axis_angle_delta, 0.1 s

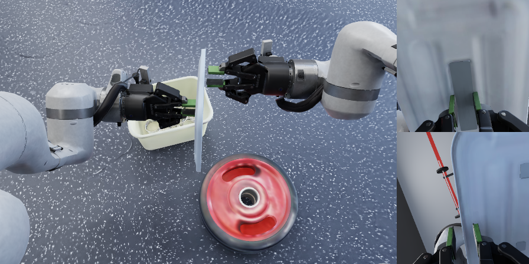R 480 0 440, 0 100 1, -27 0 -96, 30. L 457 46 343, 0 -100 -1, 26 -1 97, 27. Camera 53 14 957, 48 2 -88, 4 -100 0

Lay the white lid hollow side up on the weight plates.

right position: 0.3 1.5 0.0; rotation: 0.52 0.60 -0.60 0.7
left gripper: 0.0
